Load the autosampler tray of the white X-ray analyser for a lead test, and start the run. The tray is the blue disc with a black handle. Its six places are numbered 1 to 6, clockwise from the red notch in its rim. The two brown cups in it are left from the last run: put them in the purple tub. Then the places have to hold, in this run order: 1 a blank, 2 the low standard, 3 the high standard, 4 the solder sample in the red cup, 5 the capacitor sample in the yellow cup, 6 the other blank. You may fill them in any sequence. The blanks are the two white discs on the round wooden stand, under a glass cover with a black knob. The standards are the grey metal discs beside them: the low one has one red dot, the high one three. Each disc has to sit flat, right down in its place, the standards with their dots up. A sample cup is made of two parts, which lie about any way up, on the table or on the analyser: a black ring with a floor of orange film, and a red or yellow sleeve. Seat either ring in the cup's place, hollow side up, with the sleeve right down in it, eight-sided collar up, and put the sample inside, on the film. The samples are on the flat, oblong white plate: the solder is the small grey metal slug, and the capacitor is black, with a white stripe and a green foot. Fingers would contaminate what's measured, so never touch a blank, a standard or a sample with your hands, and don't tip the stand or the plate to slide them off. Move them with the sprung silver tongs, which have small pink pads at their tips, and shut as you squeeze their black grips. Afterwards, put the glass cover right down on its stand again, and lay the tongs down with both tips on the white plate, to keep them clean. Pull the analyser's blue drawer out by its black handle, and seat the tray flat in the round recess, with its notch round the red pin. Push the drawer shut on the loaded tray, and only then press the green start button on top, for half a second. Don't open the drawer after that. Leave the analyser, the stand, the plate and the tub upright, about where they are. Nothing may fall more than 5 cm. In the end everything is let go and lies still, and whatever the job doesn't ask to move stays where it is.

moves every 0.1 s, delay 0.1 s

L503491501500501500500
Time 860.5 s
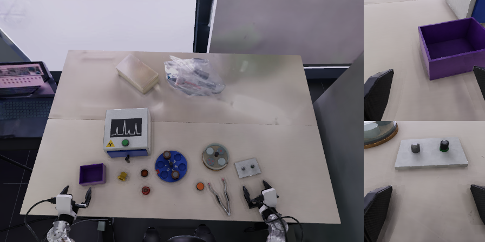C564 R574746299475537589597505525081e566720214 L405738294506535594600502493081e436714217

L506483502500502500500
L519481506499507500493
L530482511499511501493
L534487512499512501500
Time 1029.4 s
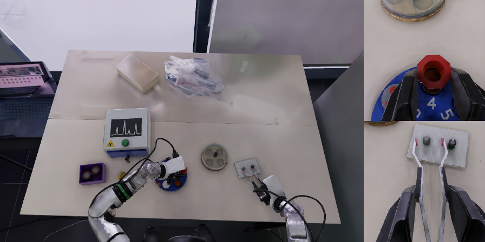C564 R575736295468571562589501545030e586697221 L505740309572566520527500404030e441697267

L496506498500500497490
L496506498
L496506498
L496507498
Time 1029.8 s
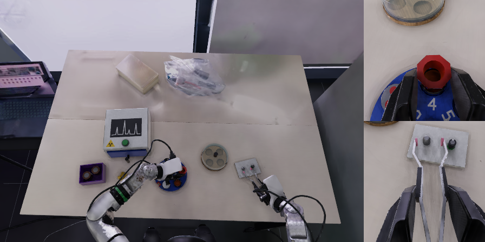C564 R575736295468571562589501545030e586697221 L505740309576561521527500404030e440699265

L496507498
L496506498
L496506498
L497506498
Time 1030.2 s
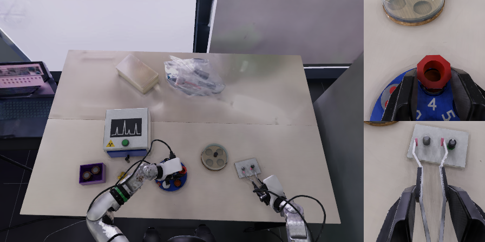C564 R575736295468571562589501545030e586697221 L505740309577561521527500404030e440699265

L497504498497499503490
L496503498497499506490
L497500497496499509490
L498498496495499512490
L499494496493499513490
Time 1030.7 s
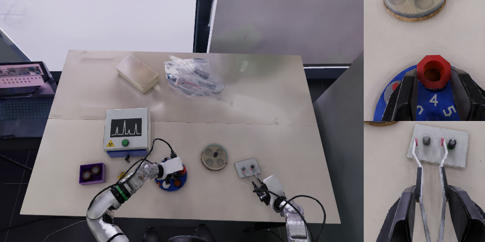C564 R575736295468571562589501545030e586697221 L503740310571567521527501404030e441697267

L501491496493500514490
L503493496495501508490
L502498496497500504490
L502499497
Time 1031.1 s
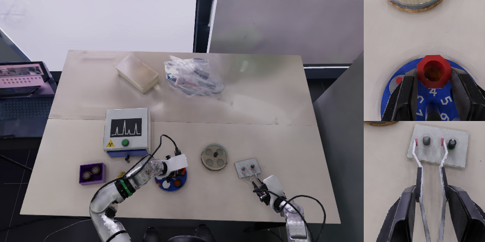C564 R575736295468571562589501545030e586697221 L502738310560578518529500404030e443692271

L504497498
L505496499
L505496499
L504497500
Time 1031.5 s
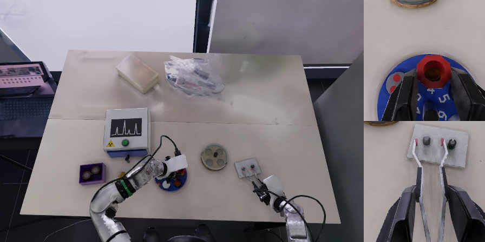C564 R575736295468571562589501545030e586697221 L502738309559579517529499404030e444692271

L503497500
L502498500
hold
hold
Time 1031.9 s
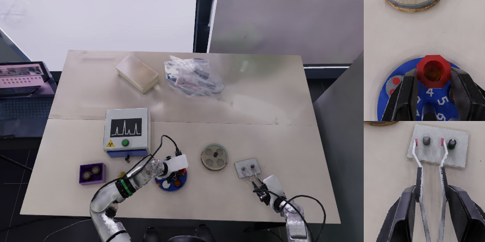C564 R575736295468571562589501545030e586697221 L503737309560578517528499404030e444692271

hold
L502503500
L503507500500500499490
L502507500
L499508502
L500509503
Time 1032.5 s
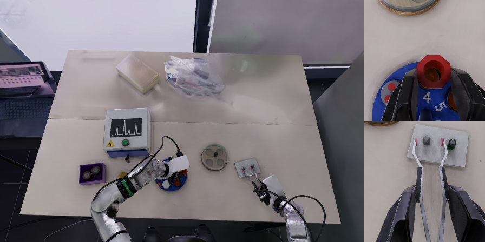C564 R575736295468571562589501545030e586697221 L505738308562577516528498404030e444693272

L499508502
L497506502
L496504502
L496504501501500499490
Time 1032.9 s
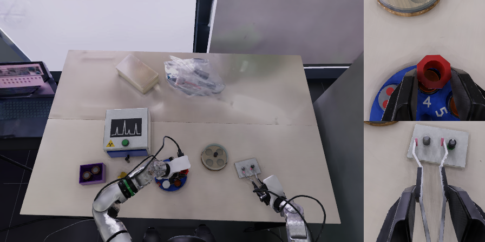C564 R575736295468571562589501545030e586697221 L506739309562577516528498404030e445694271

L495505501501500497490
L494505501502499493490
L493505500503499491490
L493505500504499488490
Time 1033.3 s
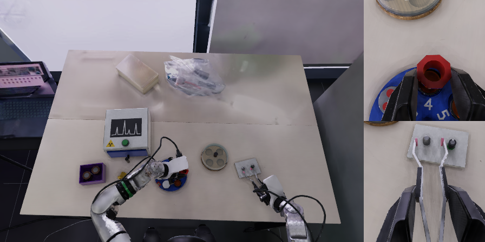C564 R575736295468571562589501545030e586697221 L506740309568571517527498404030e443696270

L493506499504499487490
L493506500503499492490
L494506500
L494506500
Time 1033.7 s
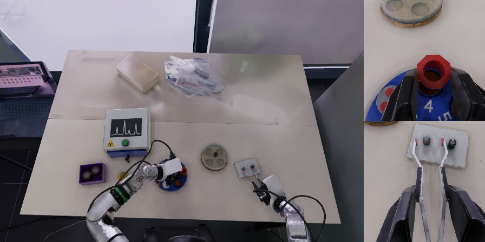C564 R575736295468571562589501545030e586697221 L505740309578560520526498404030e440699265

L494506499
L494507499498499502490
L494507499498499502490
L494507499498499502490
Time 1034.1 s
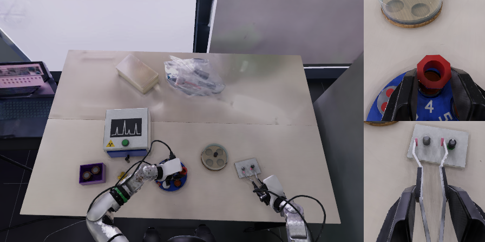C564 R575736295468571562589501545030e586697221 L505739309578559521526499404030e440700265

L495506499
L496505499
L496505499
L496503499498499504490
L496502499497499506490
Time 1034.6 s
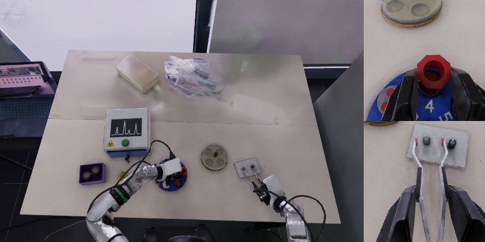C564 R575736295468571562589501545030e586697221 L505740309578559520526499403030e440699265

L496499499496499510490
L498496498495499512490
L499494497494499514490
L502491496494500514490
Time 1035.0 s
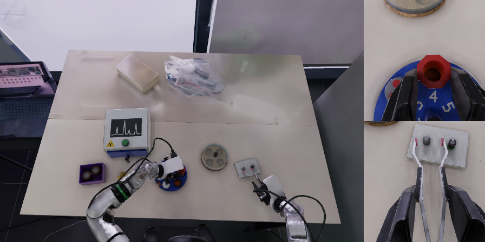C564 R575736295468571562589501545030e586697221 L502739310568570520529500404030e441696268

L505492496496501508490
L506495496497502502490
L505497497
L507495498
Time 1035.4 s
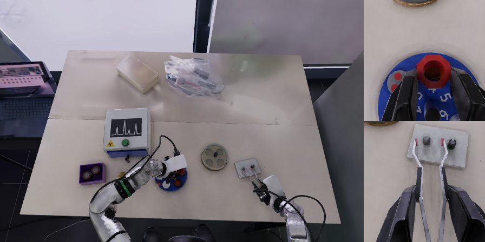C564 R575736295468571562589501545030e586697221 L502739309559579517530499404030e443693271

L507494499
L507494500
L506495499
L504497499
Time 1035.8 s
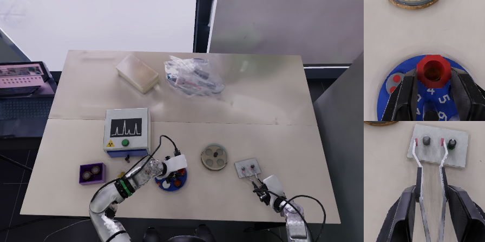C564 R575736295468571562589501545030e586697221 L502738309560578517529498404030e443692271

L502498499
L502499500
hold
hold
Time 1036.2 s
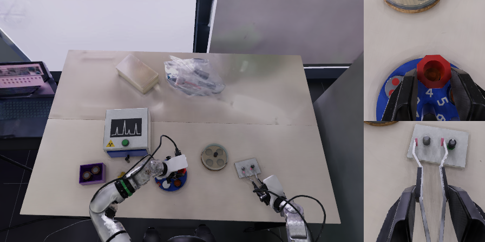C564 R575736295468571562589501545030e586697221 L503737309561577516528498404030e443692271

hold
hold
L501503501
L502507502500499501490
L501506502
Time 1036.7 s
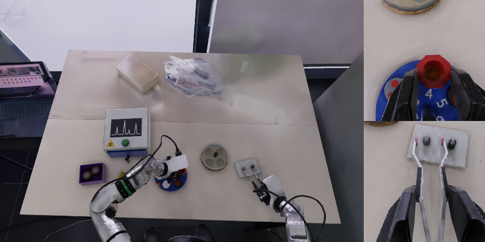C564 R575736295468571562589501545030e586697221 L504738309562577516527497404030e444693271

L500508502
L499509502
L499508502
L498505502
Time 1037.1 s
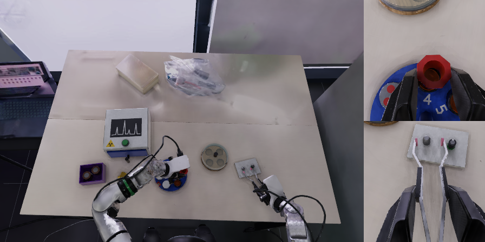C564 R575736295468571562589501545030e586697221 L505739309562577515528497404030e445694272

L497504502
L496504501501499500490
L496505501501499497490
L495505500502499493490
